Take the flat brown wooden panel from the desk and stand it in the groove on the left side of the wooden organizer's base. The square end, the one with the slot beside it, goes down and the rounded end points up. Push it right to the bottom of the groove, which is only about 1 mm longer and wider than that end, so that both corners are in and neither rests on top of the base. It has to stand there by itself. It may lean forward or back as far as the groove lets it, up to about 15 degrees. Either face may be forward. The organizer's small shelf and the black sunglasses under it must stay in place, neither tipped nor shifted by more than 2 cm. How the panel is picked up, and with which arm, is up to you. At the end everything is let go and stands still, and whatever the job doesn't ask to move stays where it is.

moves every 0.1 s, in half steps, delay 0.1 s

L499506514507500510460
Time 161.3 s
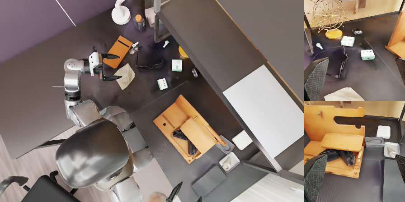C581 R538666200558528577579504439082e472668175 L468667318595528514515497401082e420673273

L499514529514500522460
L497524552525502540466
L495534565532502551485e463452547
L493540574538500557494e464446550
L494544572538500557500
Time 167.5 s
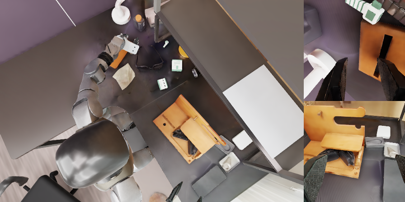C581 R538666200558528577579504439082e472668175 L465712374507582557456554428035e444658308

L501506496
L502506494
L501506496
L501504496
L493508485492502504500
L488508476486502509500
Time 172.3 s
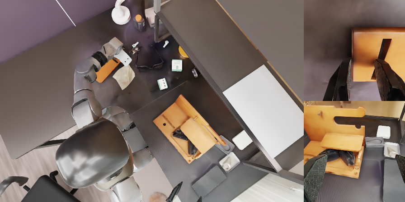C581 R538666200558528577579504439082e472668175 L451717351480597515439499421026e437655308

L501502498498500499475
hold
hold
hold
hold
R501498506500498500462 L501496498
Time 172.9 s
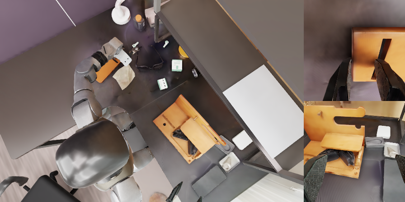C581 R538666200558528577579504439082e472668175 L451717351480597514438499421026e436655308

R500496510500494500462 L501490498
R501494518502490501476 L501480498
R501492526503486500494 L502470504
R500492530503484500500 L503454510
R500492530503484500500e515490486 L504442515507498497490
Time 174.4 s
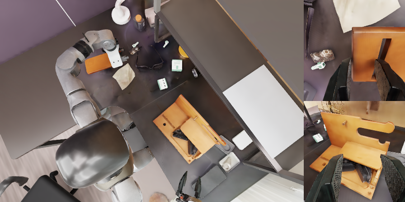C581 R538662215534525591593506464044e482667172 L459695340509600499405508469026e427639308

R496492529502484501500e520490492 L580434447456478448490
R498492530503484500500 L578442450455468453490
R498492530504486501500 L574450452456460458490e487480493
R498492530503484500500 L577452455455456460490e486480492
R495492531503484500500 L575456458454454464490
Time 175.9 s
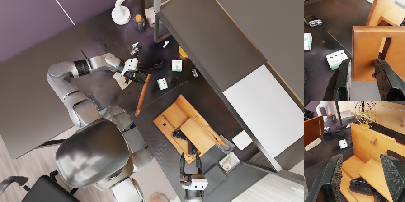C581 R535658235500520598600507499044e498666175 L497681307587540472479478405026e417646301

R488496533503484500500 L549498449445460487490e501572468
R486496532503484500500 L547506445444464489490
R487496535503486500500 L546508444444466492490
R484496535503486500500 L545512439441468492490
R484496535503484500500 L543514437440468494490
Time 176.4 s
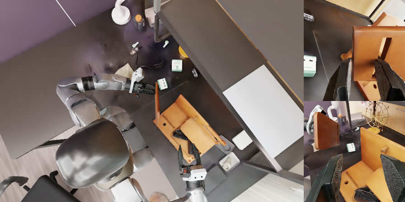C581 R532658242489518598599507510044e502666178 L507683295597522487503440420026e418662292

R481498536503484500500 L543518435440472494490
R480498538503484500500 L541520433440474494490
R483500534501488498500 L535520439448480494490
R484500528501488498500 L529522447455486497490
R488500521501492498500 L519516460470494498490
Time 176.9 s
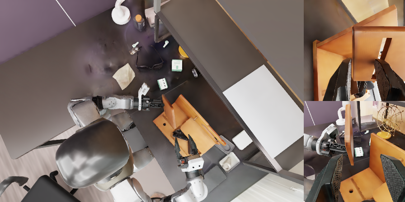C581 R528658249478517596598508521044e505667181 L516688282599515500514411457026e424675277

R491498516501494498500 L515510469477496498490
R496496509 L509502481487498498490e508508479
R498494506 L504494488494500498490
R499494504 L501492491
R499494504 L501492496
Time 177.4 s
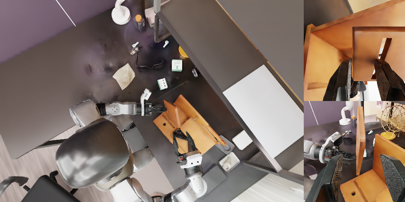C581 R526658251475517595597508524044e506668182 L518691278599515502515406470026e427678272

R499494504 L502490494
R500496503 L502490494
L501492496
L501494496
L501496496
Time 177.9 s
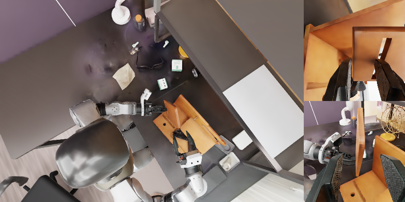C581 R526658251475517595597507524044e507668183 L518690278599515502515406469026e427678272

hold
hold
hold
hold
R495504521500498500485
R488508541500498500485
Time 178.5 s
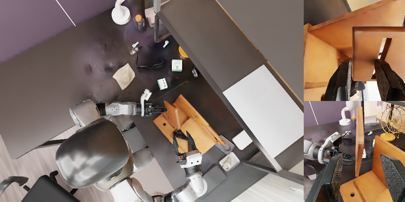C581 R526658252475516595597507524041e507668183 L518690277599515502514406469026e427678272

R481512560500496500492
R477516570
R479516559
R483516547
R489510529
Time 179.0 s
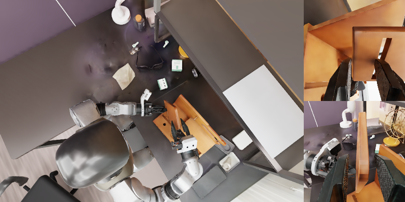C581 R523659264473516595596506526030e509670191 L518690277599515502514406469026e427678272

R491506519
R496504509499500502469
R496502505500500500469
R499500502500500500483
R496500499500498500491
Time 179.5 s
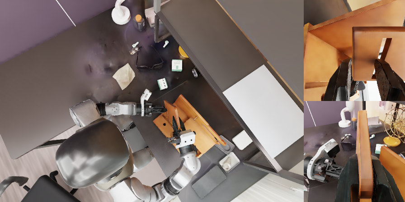C581 R522661267474516595597507525009e509671193 L518690277599515501515406469026e427678271

R497498500500498500491
R497498500500498500491
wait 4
L500502500500500500514
L499502502500500500505
hold
L499500502
L491502499
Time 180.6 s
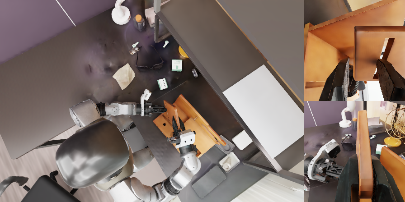C581 R522660268473516595596506526009e510671193 L518690277599515502515406469031e426677271

L482502497
L472500494
L464498491
R500502500495494496491 L464502489508504503532
R499506502487488493491 L466506485514510505532
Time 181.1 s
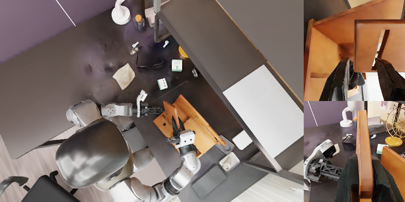C581 R521661267473517595596507527009e510670193 L513690276599515501514406469036e422675270

R498512503478478489491 L462514480526516509520
R496518505472472487491 L456520475531520512500
R499524504469468485491 L454526471537524514500
R498530503466468485491 L457524474537524514500
R500536503466468485491 L462526475537524514500
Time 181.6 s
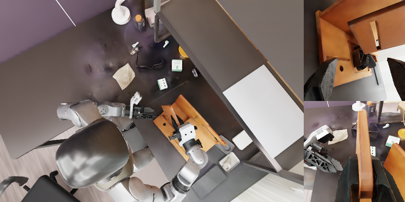C581 R520663268457536583589504545009e519663196 L505693272597522492515415449061e415670273

R499540502467468484491 L463526476537524514500
R502542501472474487491 L471524479531520512500
R503540502477478488491 L476522482526516512500
R506532502484484491491 L481518489517512510500
R505524504489488492491e513478509 L483516493513508509500
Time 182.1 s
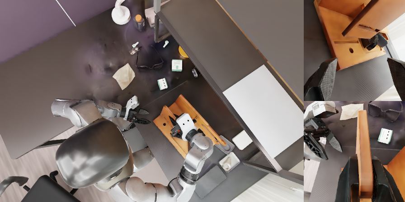C581 R519671268445556562578508563009e525656201 L499697267593532483511430429061e412666276

R506514502495494494491e509480501 L488512496510504507500e495496494
R503508502498496496491 L491512499508502506500
R504500505 L494510501504500505500
R506494505 L493508503
R508492506 L496506502
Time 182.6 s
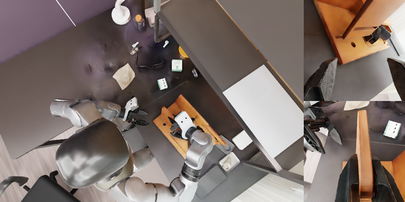C581 R518675268443560556574509566009e527654202 L497698266592535482510434425061e411665275

R508490506 L496504502
R508490506 L496504502
R508490506 L496504502
R506492505
R505494504
R503496502
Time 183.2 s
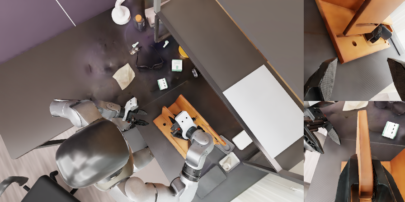C581 R519674268444560556575508566009e527653203 L497699266592536482511434425061e411665275

hold
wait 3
R501506498
R502510497504500498491
R502512497
R502514497
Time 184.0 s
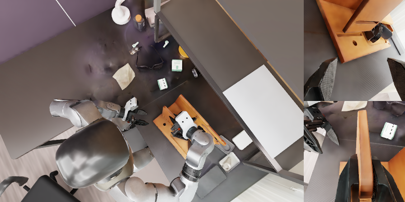C581 R519675269444560557575506566009e527653202 L497699266591536482511435425061e411665275

R502514497
R500516497e501496491
R498514496e503492492
R495510496
R496504499
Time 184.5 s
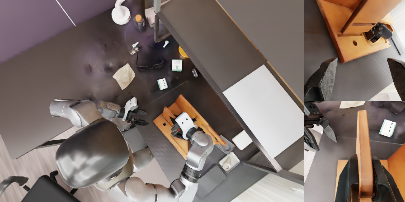C581 R520677268445560558575505566009e527653201 L497699266591536482511435425061e411665275

hold
R497502498
hold
hold
hold
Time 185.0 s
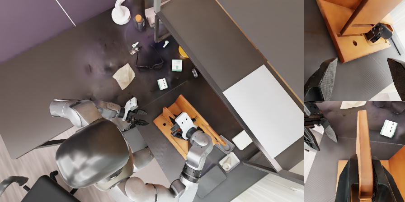C581 R520677268444560558575505566009e527653201 L497699266591536482511435425061e411665275

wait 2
R498502499
R498504499
R500506500
R500510500
R502510501
R502510501
R503508502
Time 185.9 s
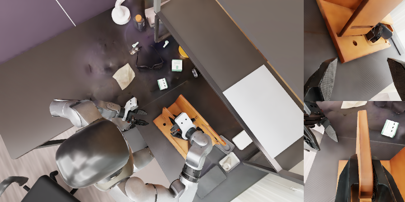C581 R519678268444559558574506567009e526654201 L497699266591536482511435425061e411665275

R505506504
R506506505
R506506505
R506504505e504490501
R506504502503500500491e506490499
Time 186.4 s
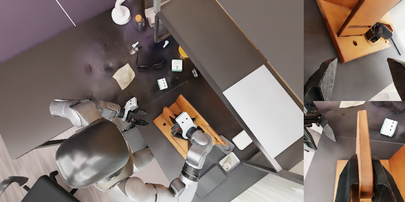C581 R520679269444559558575506566009e526654201 L497699266591536482511435425061e411665275

R501502498
R498502499
hold
hold
hold
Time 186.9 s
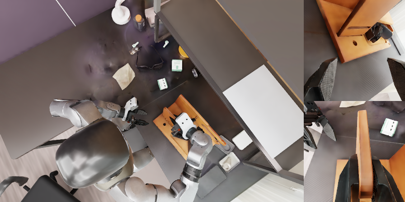C581 R520680268444559558575505566009e527653201 L497699266591536482511435425061e411665275

hold
R501502498502502504491
R500502497504502505491
R501500496506502505491
R504498495506502505491
R505500494508502503491
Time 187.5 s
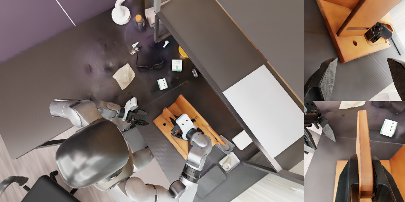C581 R520680268444556561575505565009e526654200 L497699266591536482511435425061e411665275

R502500494508500503491
R502500494506498502491
R501500496506498502491
R500500493506498502491
R499500492507498500491
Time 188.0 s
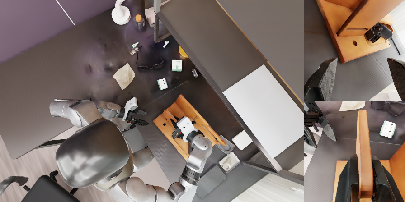C581 R521681267443553563575503566009e525655198 L497699266591536482511435425061e411665275

R497500490508498499491
R497502490507500497491
R494502491508500496491
R494502491505502496491
R494504491505500496491
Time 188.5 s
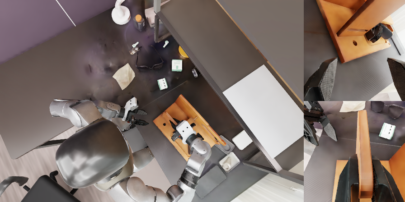C581 R520681265444550566575499566009e524656195 L497699266591536482511435425061e411665275

R493504490504500495491
R495504494
R496504495
R498504499
R500504497
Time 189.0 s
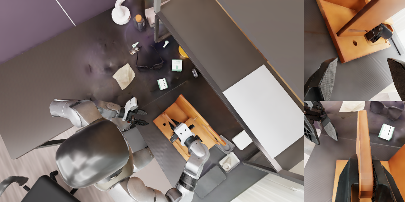C581 R520681264445549567576495565009e523657193 L497699266591536482511435425061e411665275

R500504497
R500504497
R500504497
R498504499
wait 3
R500502500499500502516
R500500500500500500516
R500500500500500500538
R500496500501500498527
R500496500501500498515
hold
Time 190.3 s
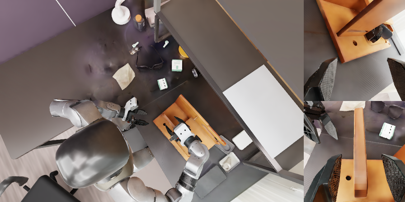C581 R519682263445550567575495565048e523657192 L497699266591536482511435425061e411665275

hold
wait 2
R519480481502500501510
R535460459502500501510
R547442445502500501506
R546434447
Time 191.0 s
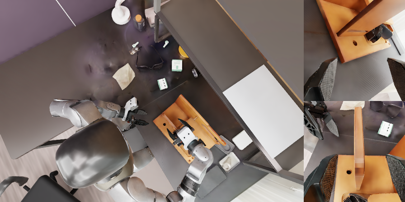C581 R523678259445550567576496565059e523654190 L497699266591536482511435425061e411665275

R542428452
R541424453
R527446473
R514474488e504478495
R504492498e502488497
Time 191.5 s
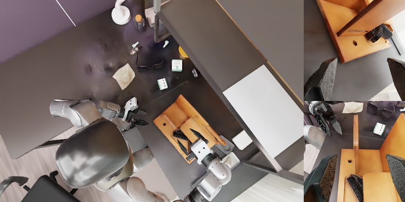C581 R531665249445550567576495565059e524647186 L497699266591536482511435425061e411665275

hold
hold
R503498502
hold
hold
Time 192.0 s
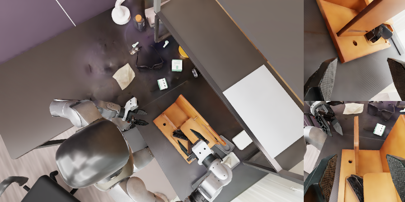C581 R531665249445549567575495566059e525645186 L497699266591536482511435425061e411665275

hold
hold
hold
hold
hold
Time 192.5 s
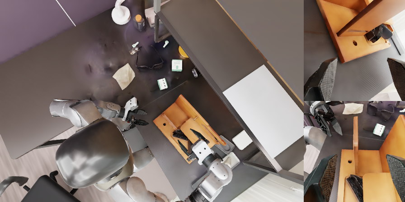C581 R531665249445549567575495565059e525645186 L497699266591536482511435425061e411665275

hold
hold
hold
hold
hold
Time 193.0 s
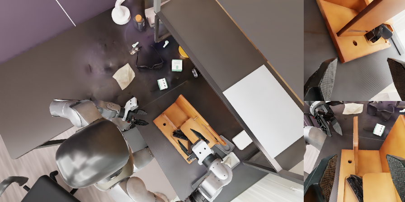C581 R531665249445549567575495565059e525645186 L497699266591536482511435425061e411665275

hold
hold
hold
hold
hold
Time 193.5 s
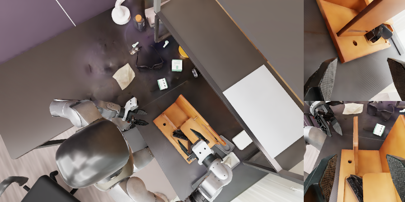C581 R531665249445549567575495565059e525645186 L497699266591536482511435425061e411665275

done
